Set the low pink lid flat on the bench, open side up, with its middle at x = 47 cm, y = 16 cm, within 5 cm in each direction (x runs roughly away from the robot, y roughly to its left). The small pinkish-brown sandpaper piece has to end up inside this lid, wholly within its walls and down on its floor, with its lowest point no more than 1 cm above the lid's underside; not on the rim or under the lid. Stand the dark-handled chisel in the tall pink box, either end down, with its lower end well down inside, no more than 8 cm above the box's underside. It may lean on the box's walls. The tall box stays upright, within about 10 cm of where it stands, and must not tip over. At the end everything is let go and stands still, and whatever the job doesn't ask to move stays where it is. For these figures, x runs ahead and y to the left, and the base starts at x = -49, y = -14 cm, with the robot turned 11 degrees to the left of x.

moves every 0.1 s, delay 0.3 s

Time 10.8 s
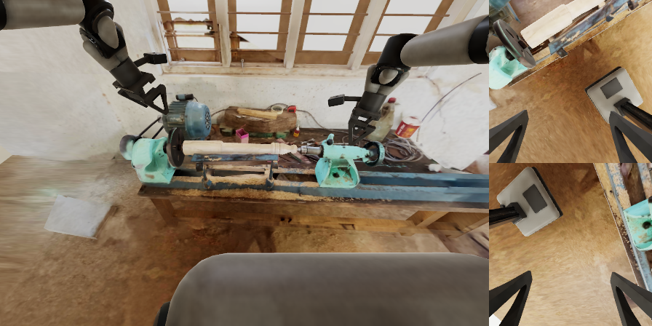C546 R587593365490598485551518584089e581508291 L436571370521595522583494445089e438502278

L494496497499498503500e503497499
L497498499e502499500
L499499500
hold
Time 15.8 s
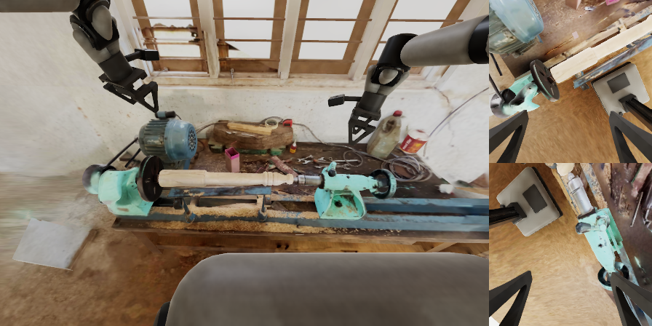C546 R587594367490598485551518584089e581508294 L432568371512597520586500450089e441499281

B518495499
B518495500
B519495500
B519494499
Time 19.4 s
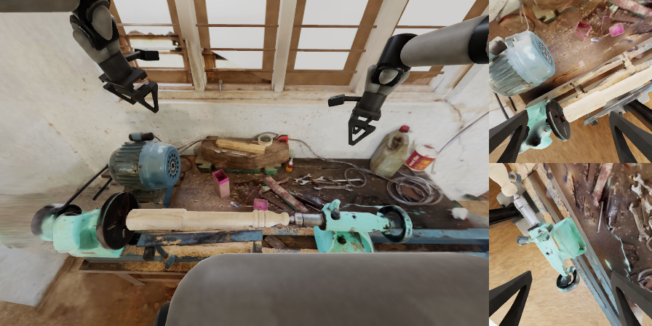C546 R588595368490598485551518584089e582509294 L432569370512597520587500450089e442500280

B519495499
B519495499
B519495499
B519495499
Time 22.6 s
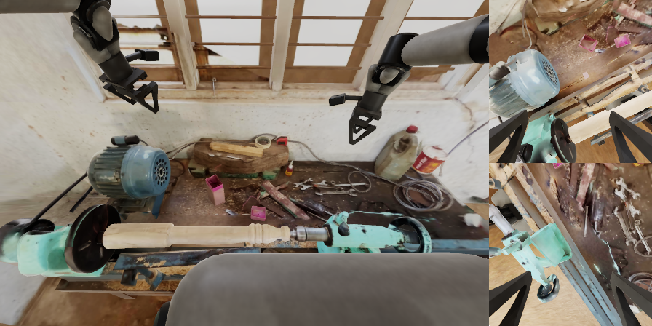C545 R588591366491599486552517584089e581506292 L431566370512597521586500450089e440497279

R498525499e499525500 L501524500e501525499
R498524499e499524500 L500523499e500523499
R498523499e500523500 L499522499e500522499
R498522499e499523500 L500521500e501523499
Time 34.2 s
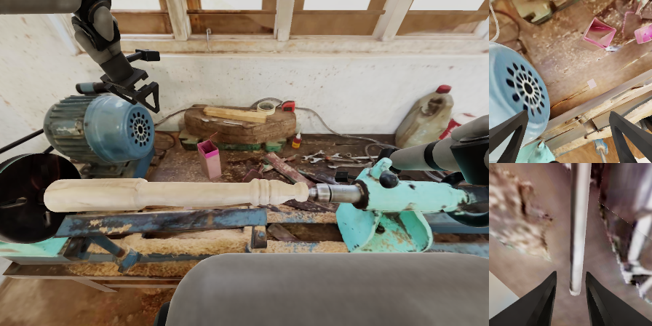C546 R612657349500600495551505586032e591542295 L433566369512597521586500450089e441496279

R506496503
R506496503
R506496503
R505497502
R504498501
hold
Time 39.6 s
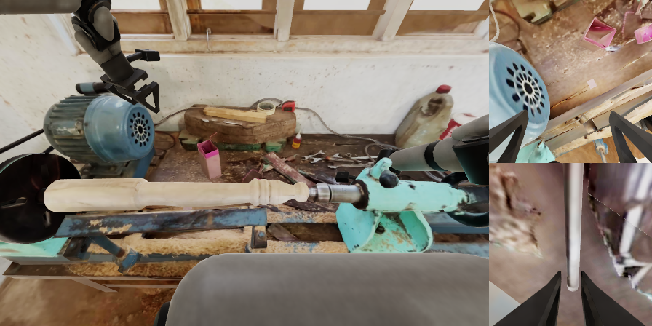C546 R615657349504600498552500585022e592541295 L433566369512597521586500450089e441496279

R501501501
R501502501
R501502501500500500477
R498502500500499501477
R497502501500499501487
R497502500500499501487
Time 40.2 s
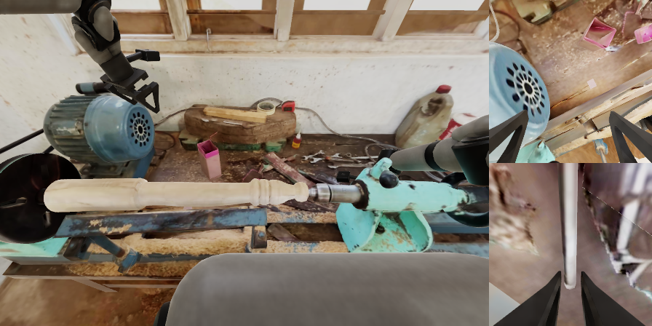C546 R616657350505600498553499585013e591542295 L433566369512597521586500450089e441496279

R497502500500500501487
R497502500
R498501500
R498501500
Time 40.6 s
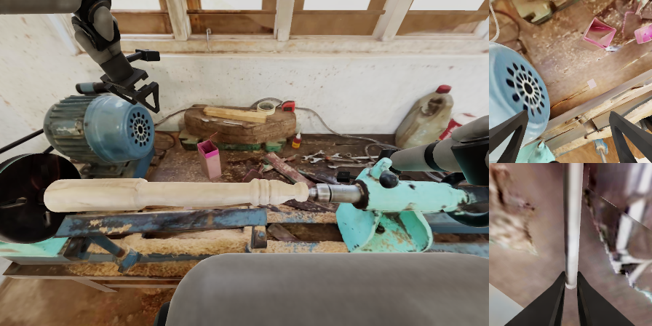C546 R616657350505600498552499585013e592541295 L433566369512597521586500450089e441496279

hold
R499492500
R499483500
R499468501501497501490
R505451505504495500490
R505436508508490500490
R498430509510485501490
R487429511512480501490
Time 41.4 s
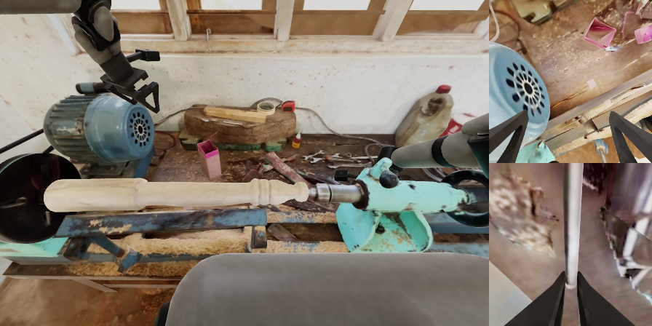C546 R611651349502600498548501588013e594535293 L433566369512597521586500450089e441496279

R482431512513479501490
R475435512513477502490
R472437513512475501490
R468441516512472500490
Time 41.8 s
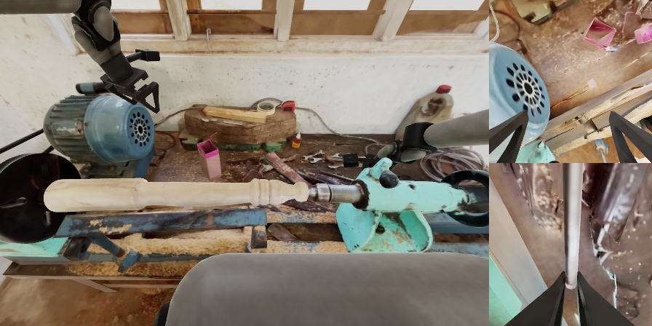C546 R605624351496599510522491597013e599513282 L433566369512597521586500450089e441496279

R464444518512471500490e501480479
R461449519512470499490e500486486
R460452520512470498490
R459455526512470495490
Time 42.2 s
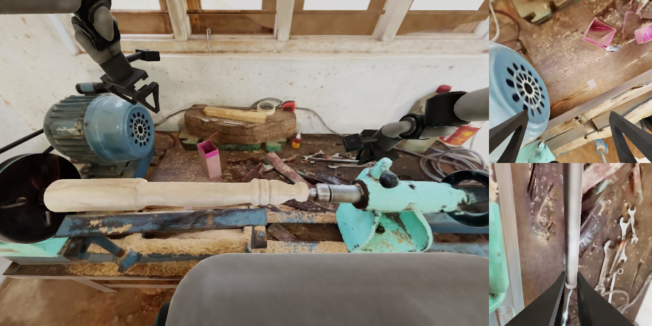C546 R591602356487597522483476595013e598501274 L433566369512597521586500450089e441496279

R454457531513469494490
R452459536515469493490
R454463537516469492490
R453469539518470491490
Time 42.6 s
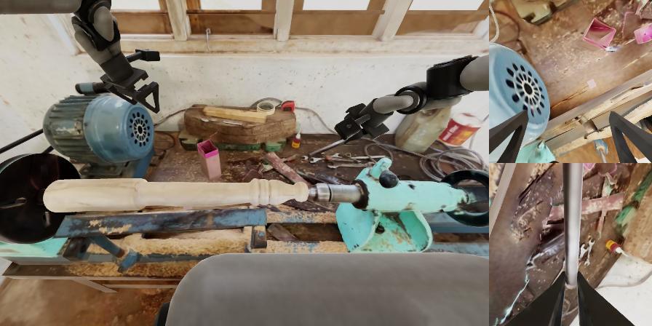C546 R576587363481594528447466578013e596498273 L433566369512597521586500450089e441496279

R452472540519471491490
R449478539520472491490
R448479541521474491490
R446486539523475492490
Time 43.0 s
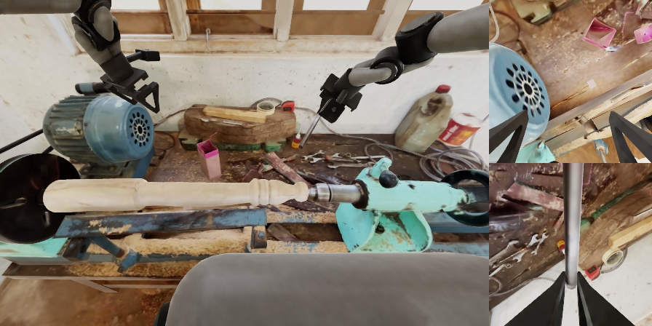C546 R555572379477588541413462533013e585497283 L433566369512597521586500450089e441496279

R443488539525476493490
R440492535526478495490
R437494531527479497490
R434498523526480500490
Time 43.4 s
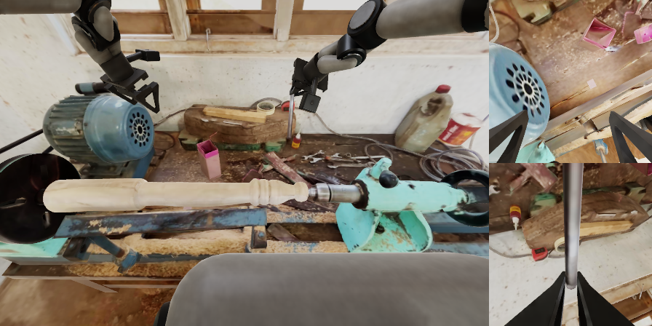C546 R535565395469576557405471488013e574499292 L433566369512597521586500450089e441496279

R434502517525482501490
R433507507522484502490
R433511499520486502490
R433513490518488503490
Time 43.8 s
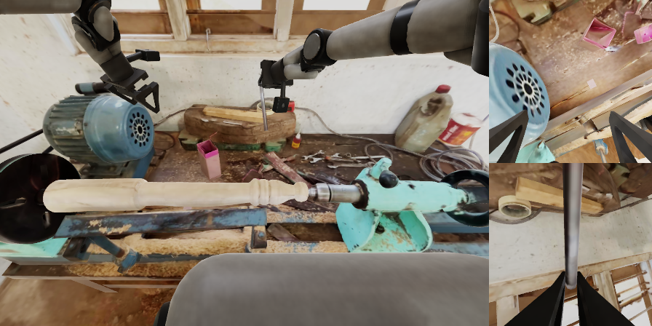C546 R509563406453552571413484454013e564506299 L433566369512597521586500450089e441496279

R434512485516489504490
R439512481513491503490
R444512479511493503490
R454510480508495503490e484517503
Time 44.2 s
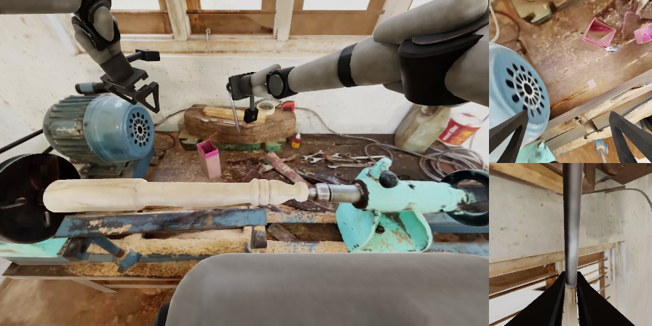C546 R482568403438532572423494436013e555515303 L433566369512597521586500450089e441496279

R462507482507496503490
R473504486505498502490
R480503489503498501490
R489500494
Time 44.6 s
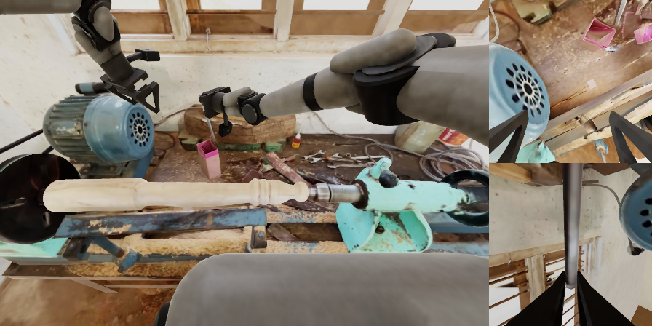C546 R463573394431522569429499430013e547522305 L433566369512597521586500450089e441496279

R496498498
R501497502
R501496502
R502496502
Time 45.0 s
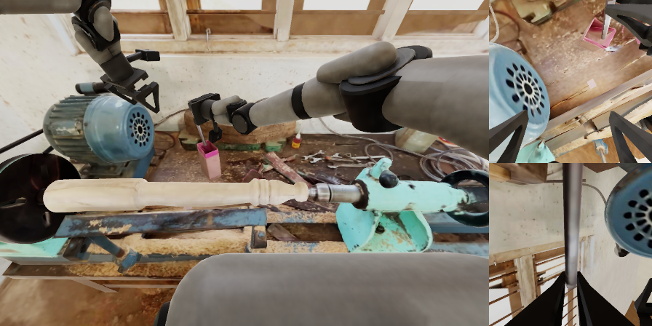C546 R457575391430521568430499428013e545524305 L433566369512597521586500450089e441496279

R502498502
hold
hold
R504503505501501501490
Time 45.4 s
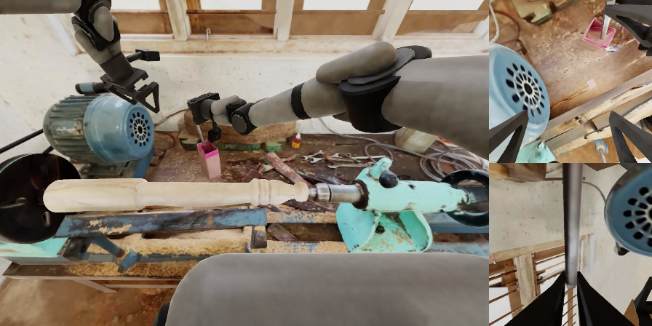C546 R457574391430520568430500428013e545524305 L433566369512597521586500450089e441496279

R507507509502502501490
R506515506
R502525499
R497533494
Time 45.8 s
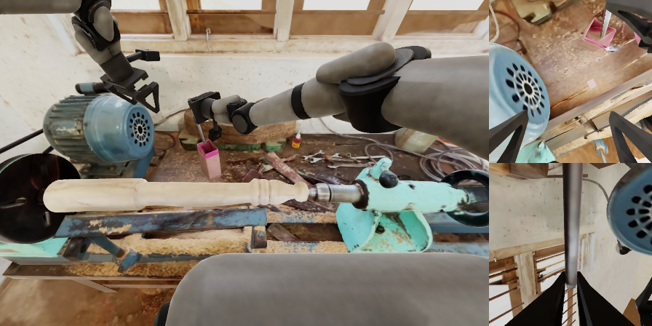C546 R459573393431518570429501429013e545525305 L433566369512597521586500450089e441496279

R497539493
R499543493
R500544493
R498542493
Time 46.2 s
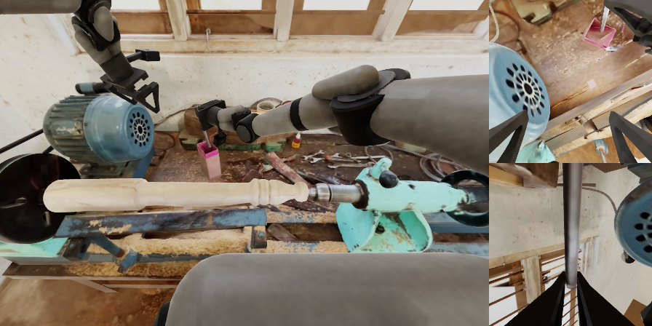C546 R462584394432517571428502431013e544533306 L433566369512597521586500450089e441496279

R497542492
R496537492
R496531492
R495520493
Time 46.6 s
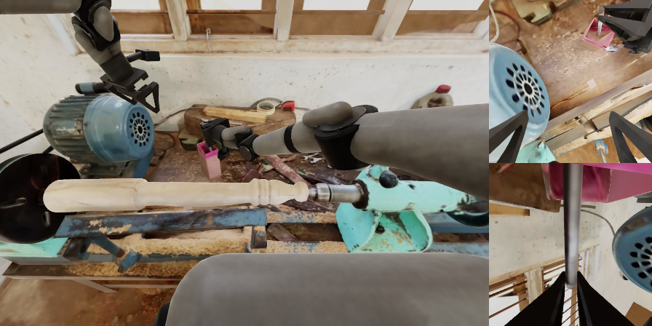C546 R463599394433517572427502431013e541543305 L433566369512597521586500450089e441496279

R494513494
R494503497
R494500497
R495499498
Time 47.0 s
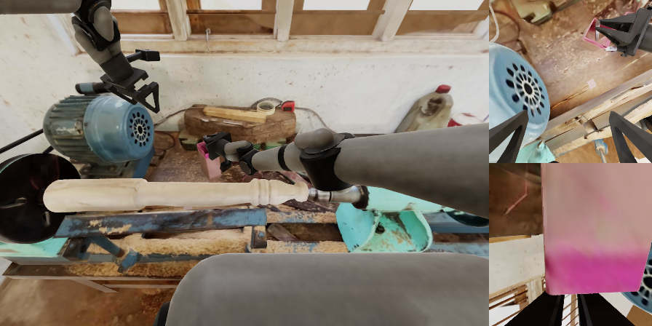C546 R464611392432518571428502431013e538553303 L433566369512597521586500450089e441496279

R496499498
R496498498
R496499498
R497500498
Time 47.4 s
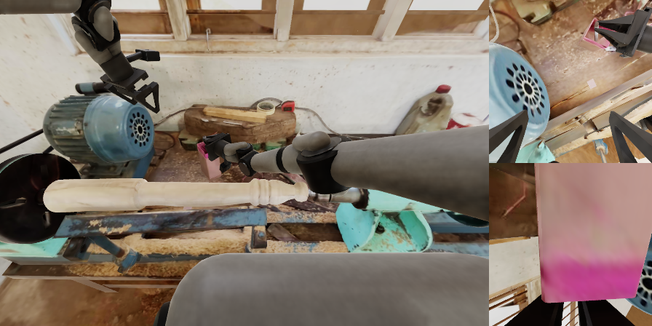C546 R464611392432518571428502431013e537554302 L433566369512597521586500450089e441496279

R497500499
R498500499
hold
hold
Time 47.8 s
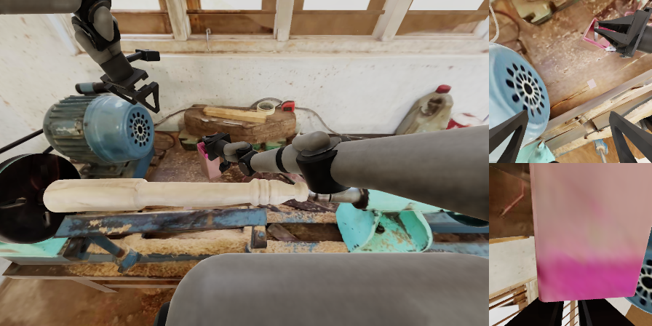C546 R463611392432518571428501430013e536554302 L433566369512597521586500450089e441496279

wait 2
R501501500500500500523
R500501500500500500523
R500502500500500500520
R501502500
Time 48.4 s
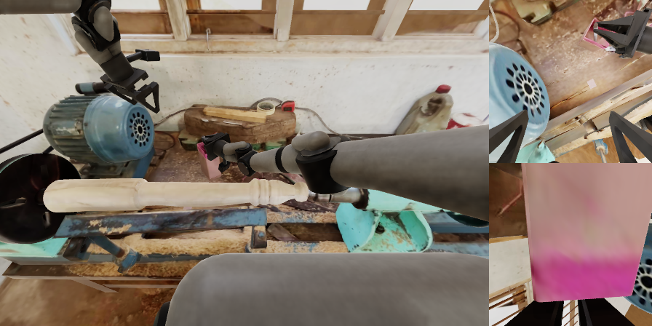C546 R463611392431517571428501430014e536554302 L433566369512597521586500450089e441496279

hold
hold
hold
R500501500
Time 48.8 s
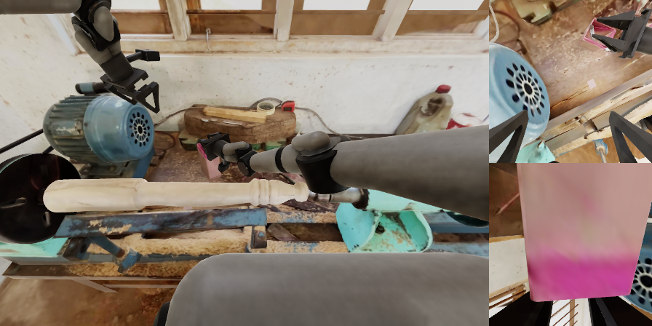C546 R462611391431517570429501430034e536553302 L433566369512597521586500450089e441497279

R500500500
R500499499 L503508496499498500494
R501498500 L507516493497495500494
R505492500 L513530486492490500490
R507488499 L516538482488485501494
R509480499 L521550480483483502490
R512477500500502499500 L522557480480482504494
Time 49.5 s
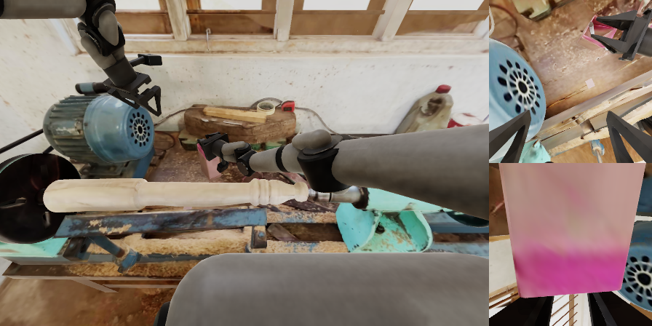C546 R462610390430517570429500429034e539551303 L434571367510598518590498457081e441499281

R522475498498504498500 L516562481483485504490
R531472498496506498500 L514564482487489503494
R549471500494508496500 L509563483492491503490
R562471502492510495500 L505563484494492503494
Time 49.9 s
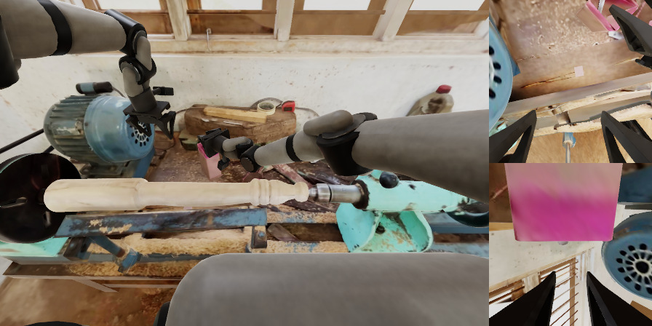C546 R464602387431519570428498430034e547541305 L442591359504600496598495481069e445508290

R570476503491513493500 L505563486497494502490
R572479502489514493500 L505563488499495502494
R570483500487515492500 L506560487499497502494e506530508
R571484501486517492500 L506557487499497501500e508529507
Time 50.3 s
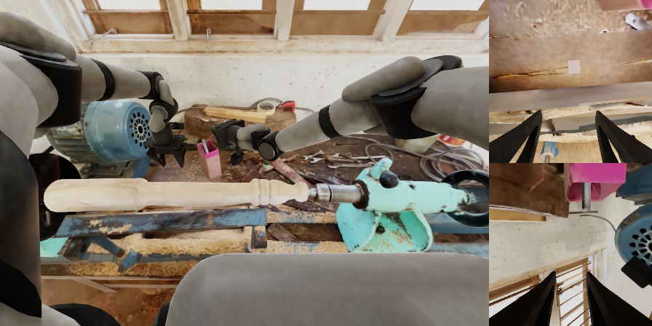C546 R484591385441531575420494440034e561522303 L444616353502599488600497493056e447521297

R571487501484519491500 L505546491
R571488500482520490500 L504539493
R570487500483519491500 L501530494501499501500
R566484501486517493500 L500523496
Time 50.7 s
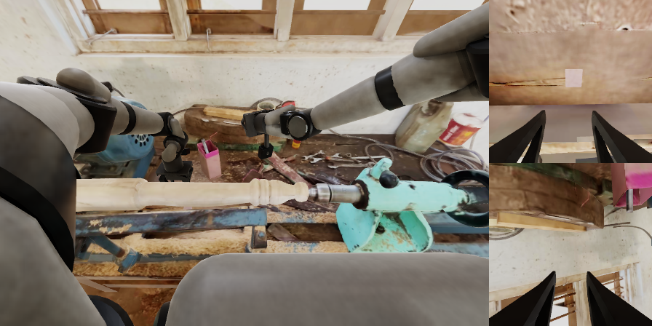C546 R511587384463554576408493461034e572506296 L447638348502599487600498497051e448531299

R565485501490513494500 L499512498
R567485502493511495500e510487482 L499505500
R559486501496508497500 L498501502
R551488500498505499500 L498500502
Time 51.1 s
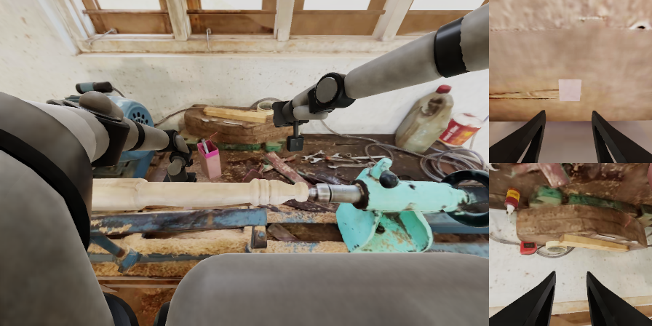C546 R537583383486573567401497483034e578497288 L448647345501599487600498498051e449537300

R537491499498502500500 L498500502
R532493500499502499500 L498500502
R518495501 L498501501
R507498500 L498501501
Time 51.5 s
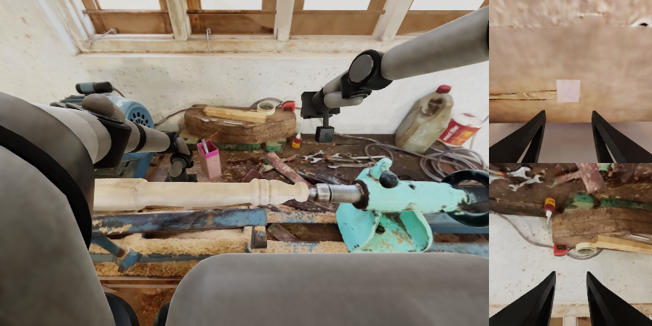C546 R555579383493576565400499491034e581494283 L448647345502599487600498498051e449538300

R502500500
hold
hold
hold
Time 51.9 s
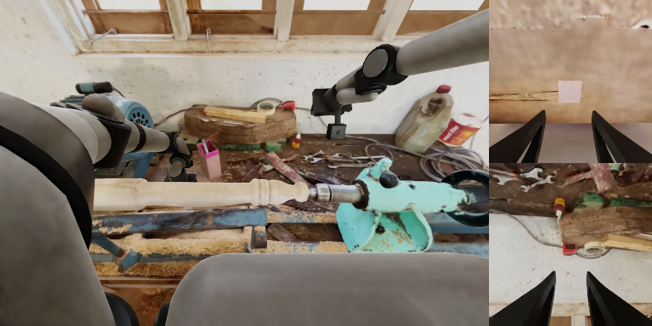C546 R561578383495576565400499493034e583494281 L447647346501599488600499498051e449538300

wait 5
L501510499
L501520499
L503525496
L506526494
L506517497
L504510499
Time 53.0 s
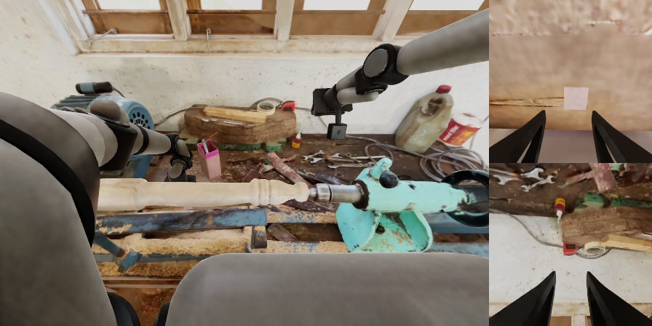C546 R561577383495576565400500492034e583494281 L446652346498599488600501497051e451541301

L503505500
L503503501
L504503500
L504503500
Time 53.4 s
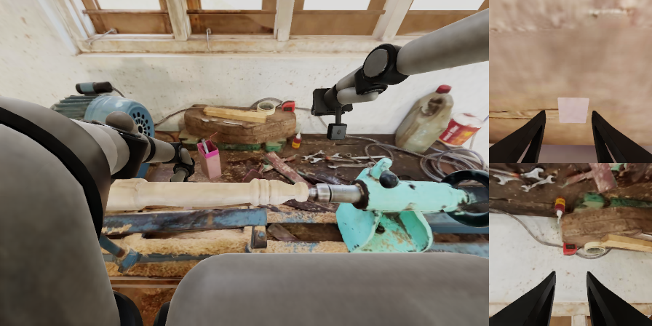C546 R561577383495576565400500492034e583494281 L446656345499599488600501497051e452545301

L503503500e506502502
L502504500e506502502
L504502501
L505501501
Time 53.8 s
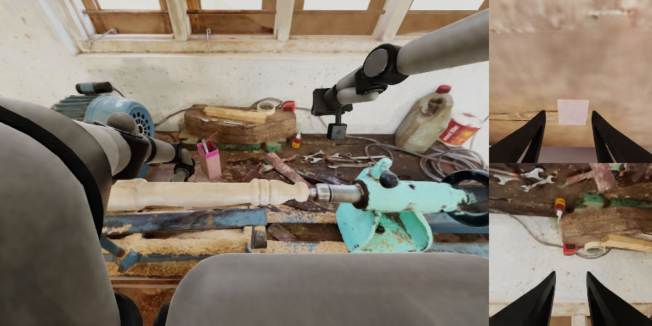C546 R561577383495576565400500492034e583494281 L446657345499599488600501497051e453545301

L504501500500500499474
L503501500500500499474
L503501500500500499486
L502501500500500499494
